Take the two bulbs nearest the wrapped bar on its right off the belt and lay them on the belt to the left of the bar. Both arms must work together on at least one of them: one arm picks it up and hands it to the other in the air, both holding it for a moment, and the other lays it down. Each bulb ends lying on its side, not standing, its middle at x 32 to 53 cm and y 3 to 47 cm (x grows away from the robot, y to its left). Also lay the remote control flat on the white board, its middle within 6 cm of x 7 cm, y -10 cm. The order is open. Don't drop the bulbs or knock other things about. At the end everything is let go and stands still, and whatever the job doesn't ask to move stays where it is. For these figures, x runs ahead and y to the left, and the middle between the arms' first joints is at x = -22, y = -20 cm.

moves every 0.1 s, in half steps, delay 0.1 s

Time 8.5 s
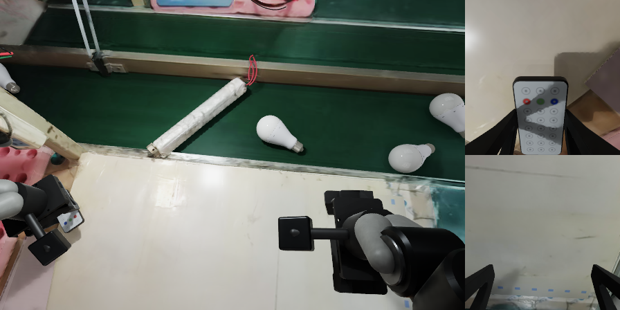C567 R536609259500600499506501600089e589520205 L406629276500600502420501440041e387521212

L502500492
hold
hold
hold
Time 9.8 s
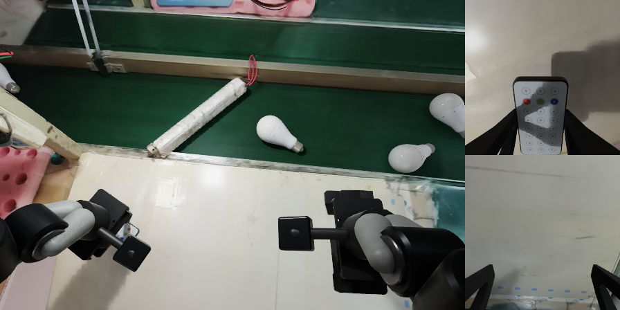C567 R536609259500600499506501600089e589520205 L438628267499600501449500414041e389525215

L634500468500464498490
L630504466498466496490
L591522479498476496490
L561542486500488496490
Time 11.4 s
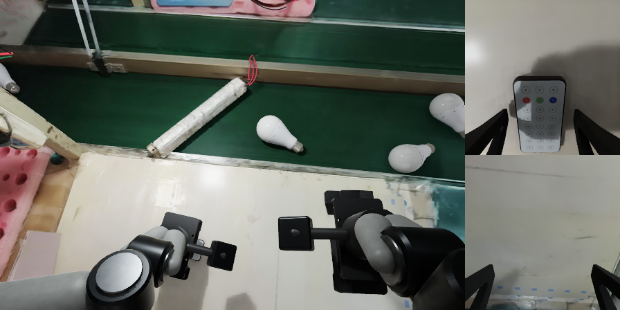C567 R536609259500600499506501600089e589520205 L468638259501600498477498403060e401548229

L498500506
L498480506
L498458506
L503432518500494500524
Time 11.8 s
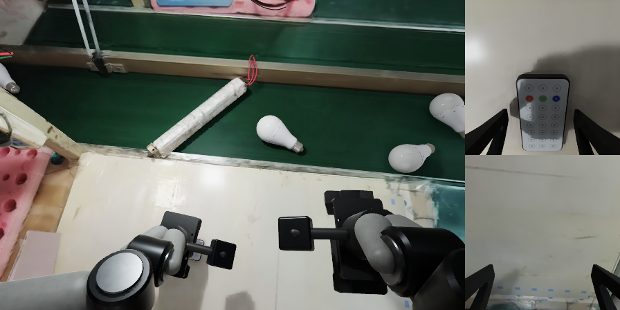C567 R536609259500600499506501600089e589520205 L468637260500600500477500403060e401548229

L502418528498486500524
L500418536500480500513
L500426536498480500500
L501446524496484500500e507466516
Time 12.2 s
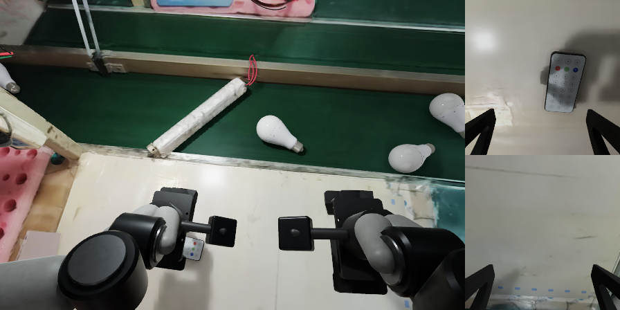C567 R536609259500600499506501600089e589520205 L468622267500600501488501401083e400541231

L503456518498490500500e509468516
L505476510
L500492504
hold
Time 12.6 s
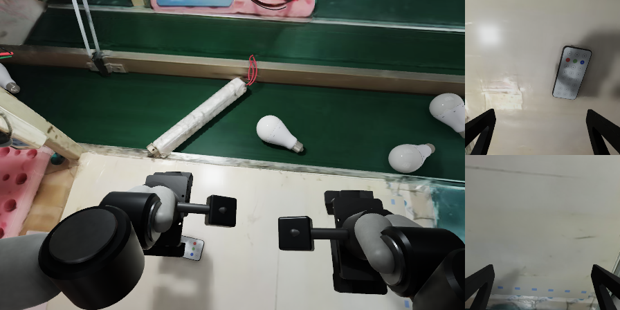C567 R536609259500600499506501600089e589520205 L468615270500600501494501400083e401537233

L500500496
L500500496
L500500496
hold
hold
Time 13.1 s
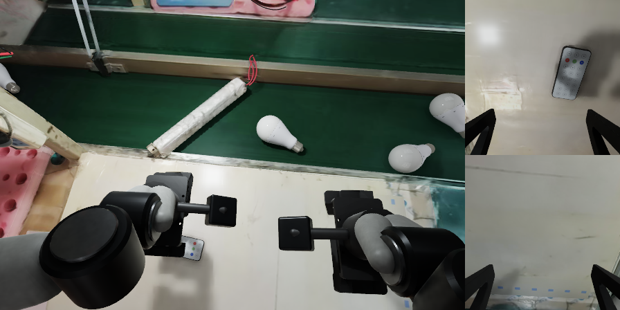C567 R536609259500600499506501600089e589520205 L469615270500600501494501400083e401537233

hold
L504498506502498496500e500506500
L517496523505492490500e500518500
L533494548513486481500e502534502
L542492566518478473500e504550502
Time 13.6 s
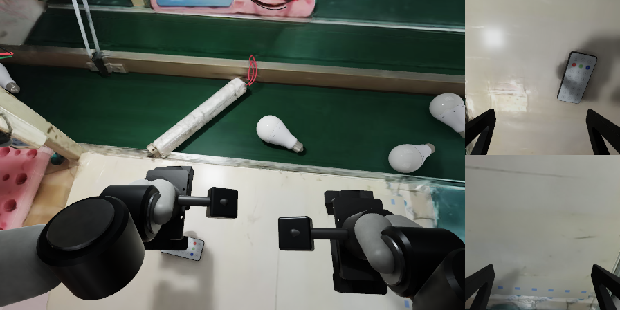C567 R536609259500600499506501600089e589520205 L471613274505600504498504400083e401539233

L541490582520470469500e506562498
L527488591520464467500e508572492
L509488592522456467500e507576486
L487494589520452471500e507576480
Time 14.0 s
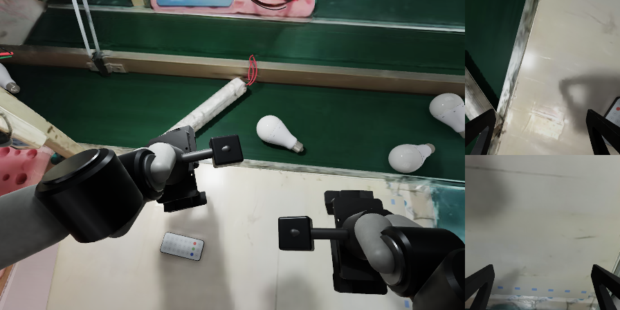C567 R536609259500600499506501600089e589520205 L477609293524594523524518404083e402551232

L466500578516452473500e509574475
L450504567513452477500e506566472
L445510549509458483500e506554474
L454512533505468490500e507542478
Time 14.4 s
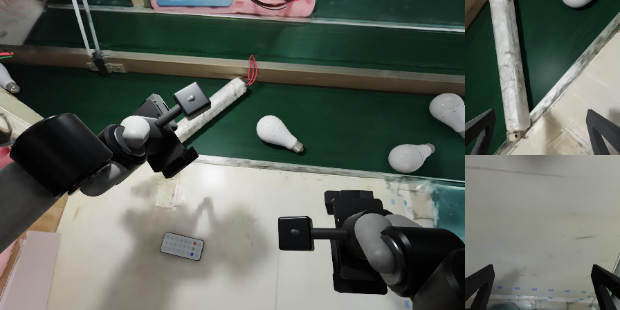C567 R536609259500600499506501600089e589520205 L469607310528585544558522421083e403563228

L471510516504480494500e505526486
L490508505502492496500e502512492
hold
hold
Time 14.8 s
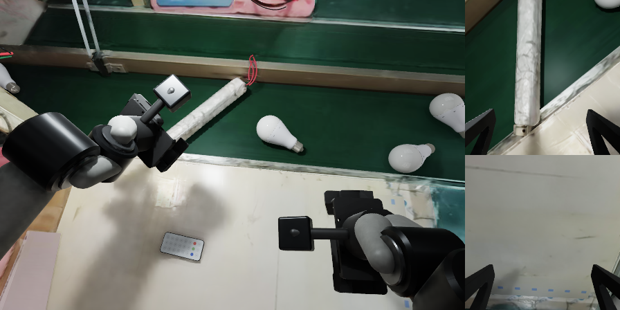C567 R536609259500600499506501600089e589520205 L464609312526583549568520429083e404568225

L500496502
hold
hold
hold
R491502525502506500494
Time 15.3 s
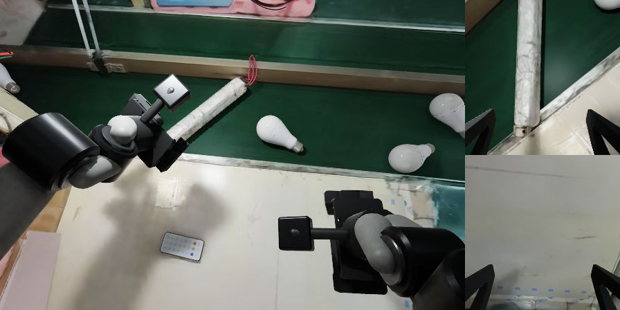C567 R536609259500600499506501600089e589521205 L464608313526583549568520429083e404569225

R485506549504510500494
R471510584506516500500
R462516596506522500500
R452516607508522500500
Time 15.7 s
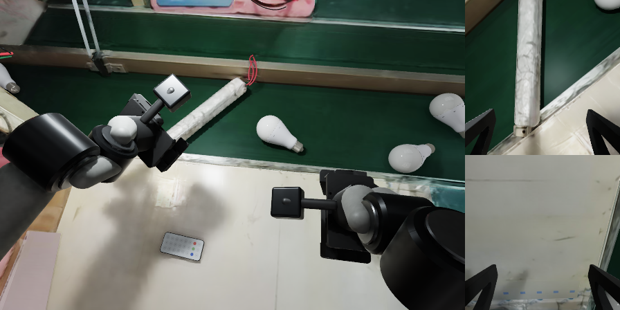C567 R535610271502600503516496599083e585527214 L464609313526583549568520429083e404569225

R446516607508522500500e435552588
R448516613508524500500
R447512619510524499500
R447510621512522499500
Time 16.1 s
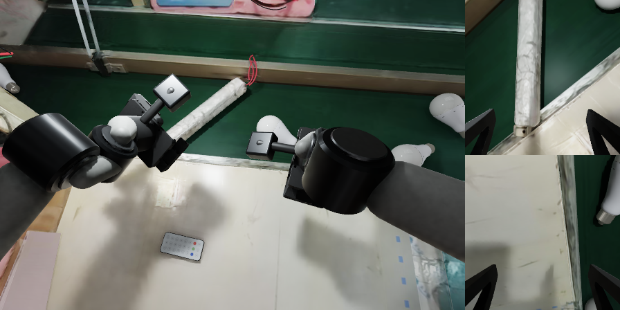C567 R527614293505600507533492594083e572538230 L464609313526583549568520429083e404569225

R446516613510522499500
R450524603508520500500
R453530595506518500500
R460530568504510502500
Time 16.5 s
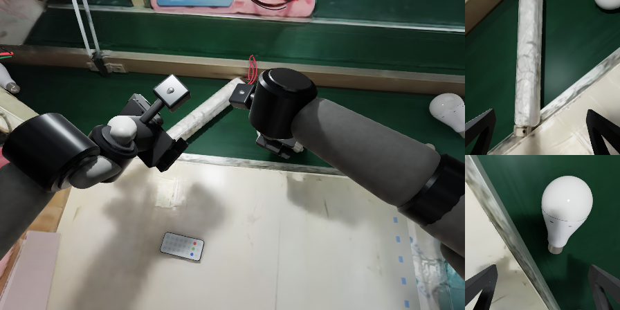C567 R520618316508599512549485586083e554544242 L464609313526583549568520429083e404569225

R467526548504506502500
R479514523
R490506507
R494500502
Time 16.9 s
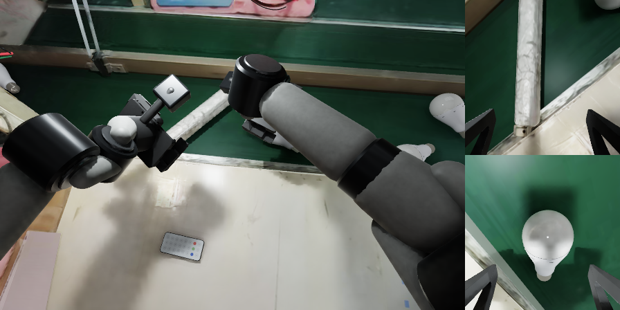C567 R516622324509599514553484583083e542547246 L464609313526583549568520429083e404569225

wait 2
R502500506498498508500
R508502508497498518500
R523504509494500528500
R532514506490502533500
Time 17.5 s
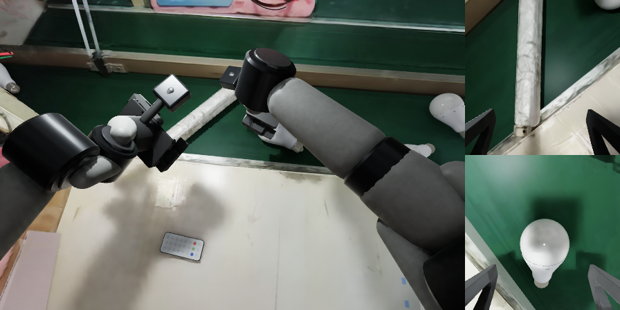C567 R515621327500599514552488585083e543547246 L464609313526583549568520429083e404569225

R522538505491502523500
R508560502493502512500
R492570496494500506500
R478564497496498504500
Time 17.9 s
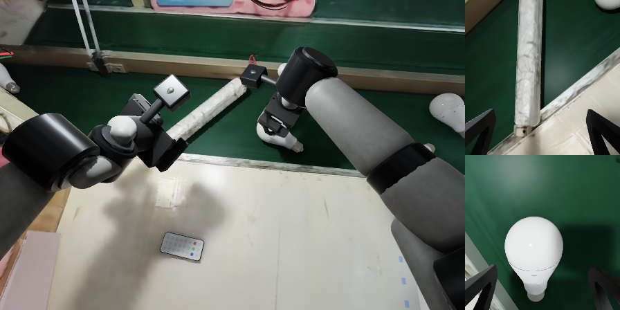C567 R520629329486599510554499584083e545550245 L464609313526583549568520429083e404569225

R484544503
R488532503
R492520502
R494516500
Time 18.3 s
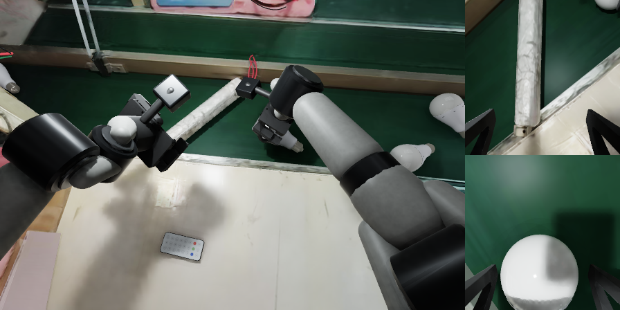C567 R517637329485598509553500585083e539553246 L464609313526583549568520429083e404569225

R496510500
R498506500
R500504500500500500460
R500502500500500500460
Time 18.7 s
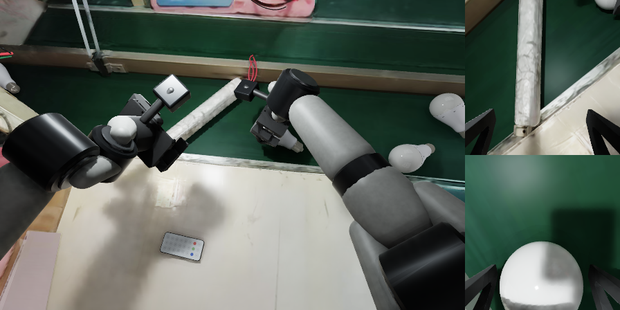C567 R517639329485598509553500585076e537553246 L464609313526583549568520429083e404569225

R500502500500502500460
R500502500500502500460
R500502498500500500460
R500502498500500500460
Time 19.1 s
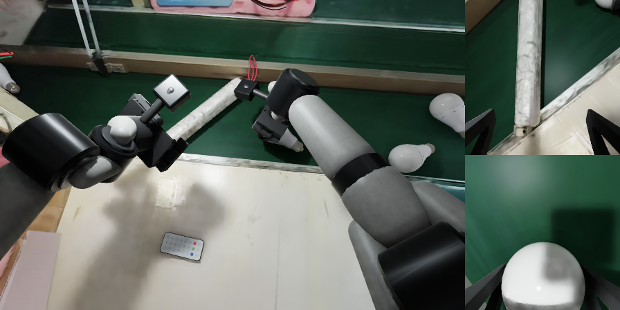C567 R517639330485598510554500584066e537553246 L464609313526583549568520429083e404569225

R504478498
R504454496
R510424497
R518404503
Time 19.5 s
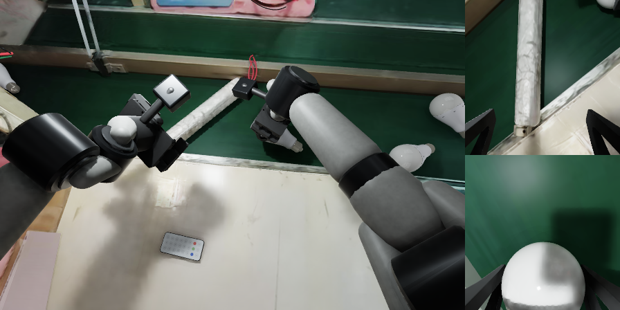C567 R516635328484598509554501584066e541552246 L464609313526583549568520429083e404569225

R516416503
R512438499
R508470496
R504490496
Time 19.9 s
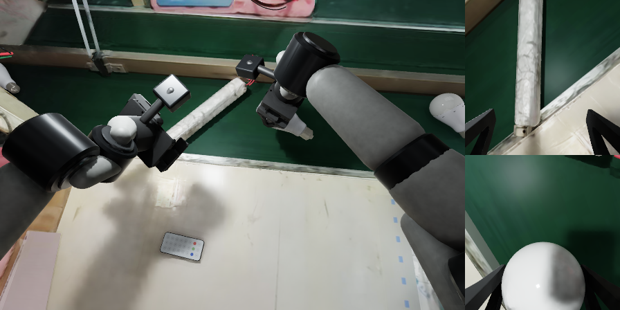C567 R518620329485598511554499584066e547547245 L464609313526583549568520429083e404569225

R502496496
R500496496
R500496496
R500496496
R500496500
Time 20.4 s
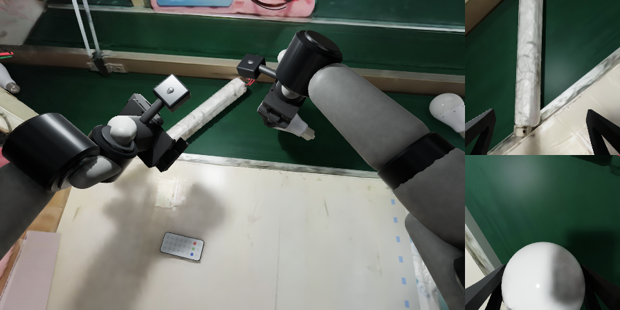C567 R518620329485598510554500584066e548547245 L464609313526583549568520429083e404569225

hold
hold
hold
hold
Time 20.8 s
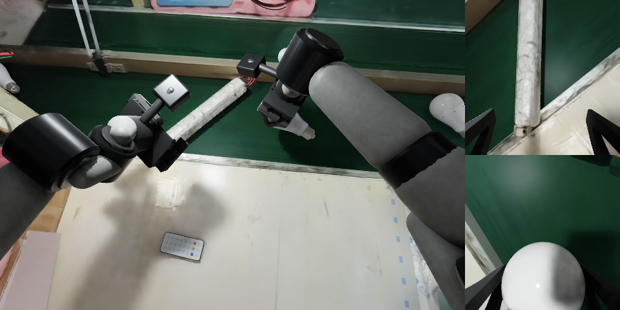C567 R518619329485598510554500584066e548546245 L464609313526583549568520429083e404570225

R494496498498504508490 L512502497502496492490
R488490497499508514490 L522502493503492482490
R482484497501512522490 L539506486502486466494
R482482497502516526490 L551508479504484458500
R482484495500520530490 L555510477503482454500
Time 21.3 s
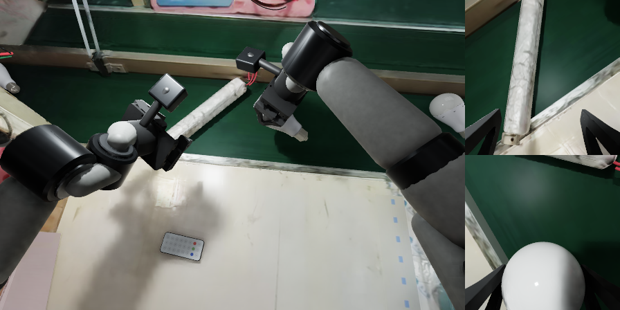C567 R513616328471595511558509581066e551549243 L469608312536575555577509437072e409579218

R482482493500520532490 L557512475503482454500e549570439
R478480493502520532490 L553506479503480454500e551562439
R478482493500522532490 L553504479503480452500
R478484493500522532490 L551504481505480452500
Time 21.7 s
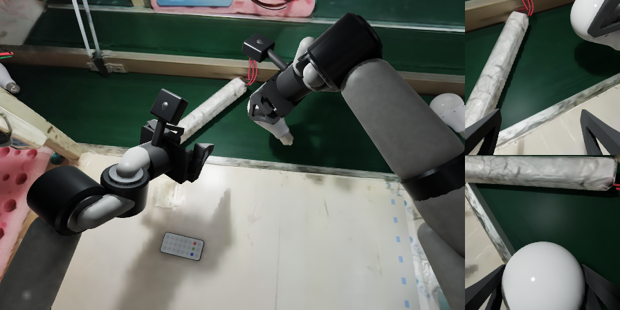C567 R508611327453587515564522573066e554555240 L478609308549561562583488446072e417591207

R477484491500520532490 L553506479505480454500
R475484491500520532490 L551506479503480454500
R476484493500520534490 L553504479503480454500
R472484494500518530490 L551504479503482456500
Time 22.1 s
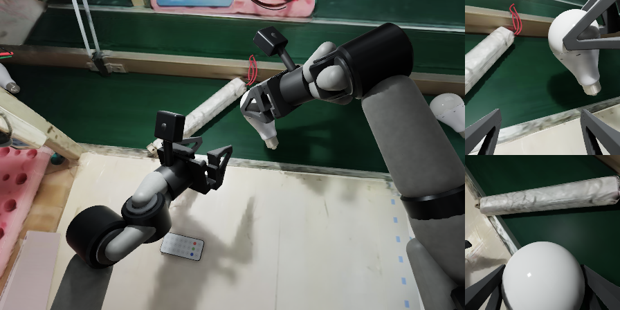C567 R504606326437574523568537564066e555565236 L487609305555540573583463457072e429600194

R471486492500516526490 L545506481504484458500
R480488495499512520490 L535510486502488468500e557512455
R486492499499510516490 L531510488501492476500e548506465
R494498500500506508490 L520502495501496488500
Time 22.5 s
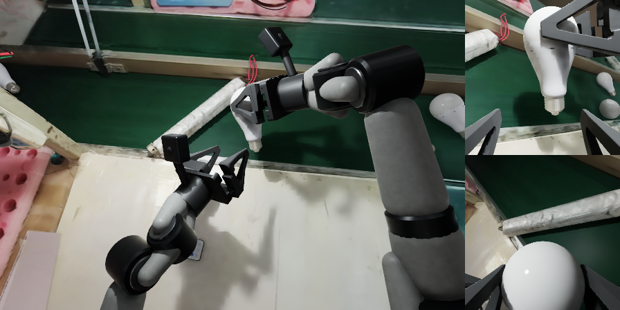C567 R500602324428563529566549557066e551574232 L495609302555523580575444465072e439603184

Re504502496 L512500497
Re506498500 L506500500
R506502504 L508498500
R508504504 L508498500
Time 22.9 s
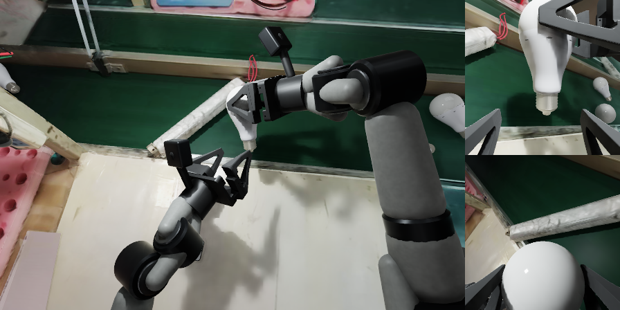C567 R498601324426560530564551557066e551575231 L496610301554522581574441467072e442603182

R506504504 L508498500
R504502502 L506500500
R504500502
hold
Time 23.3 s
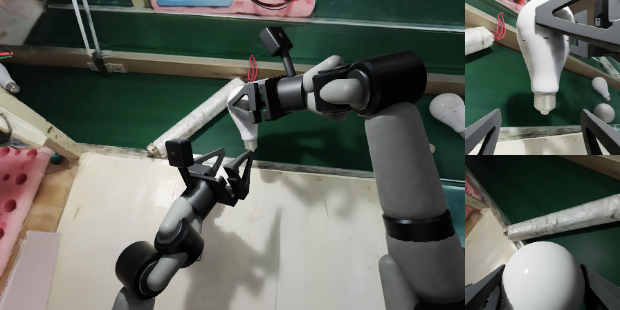C567 R498601324427561530565550557066e551575231 L496610301555521581573441466072e442603182

hold
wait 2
L513500517
L526500537
L531496546
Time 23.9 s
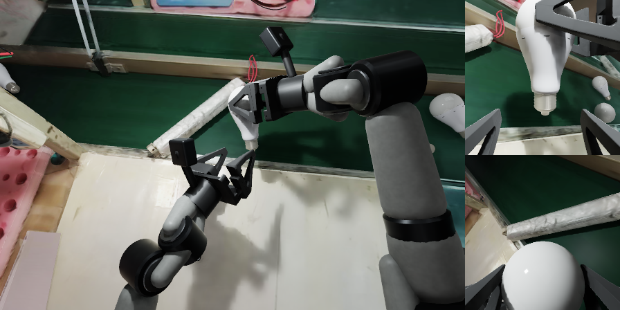C567 R499602324427561531566550556066e551575231 L499611303555522580573441466072e443603184

L525490547
L520496537
L516500531
L509500518e521498513
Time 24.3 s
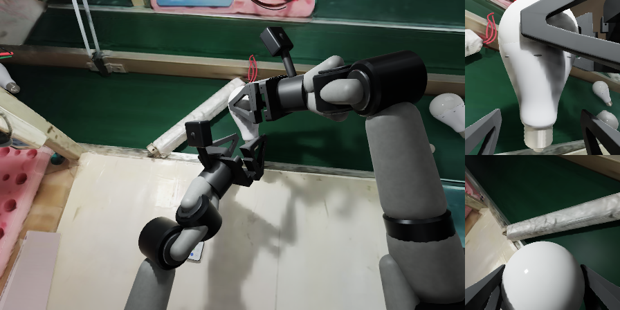C567 R499602324427561531566550556066e551575231 L504611311556521580573441465072e447603192

L502498508e514500503
L498498502500500500460
L496506498498500500460
L498504498498500500460
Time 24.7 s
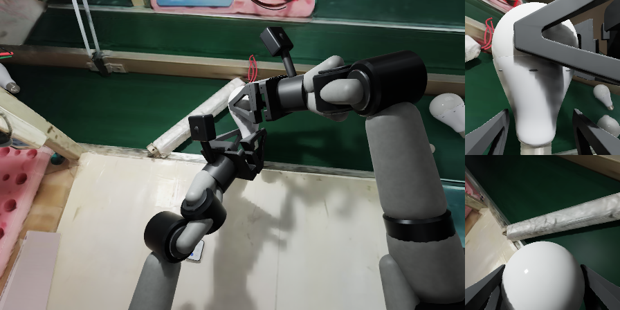C567 R499602324427561531566550556066e551575231 L505610313555520581573442465051e450603193

L502502496498502500460
L502504496498502500460
L500502498498500500460
hold
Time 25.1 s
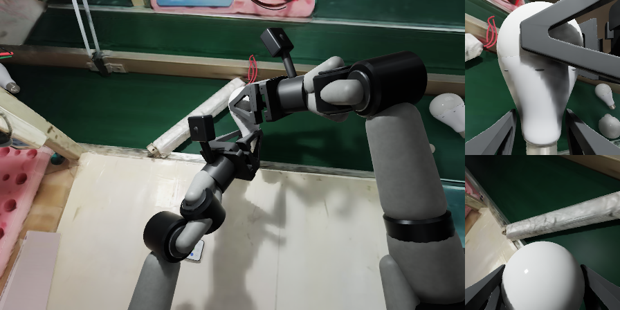C567 R499602324427561530566550556066e551575231 L504611313555521581574442466045e450603193

hold
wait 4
R498500502500500500517
R498500500500500500517
R500498502500500500515
